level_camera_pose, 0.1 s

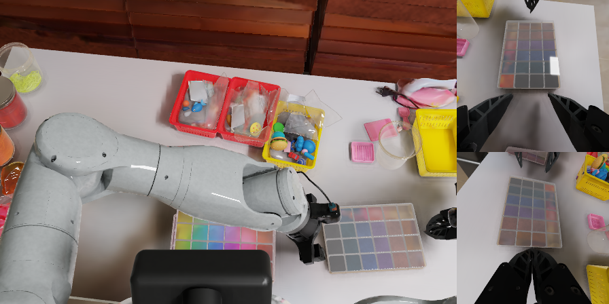R 411 1014 361, -51 86 11, -6 -16 99, 0. L 180 1014 348, 46 89 3, 6 1 -100, 64. Camera 1059, 0 88 47, 100 0 0
R603753340449586511494484599000 L545753337546589503506501400064

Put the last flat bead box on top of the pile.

R604753340450586511494484599000 L545753337546589503506501400063
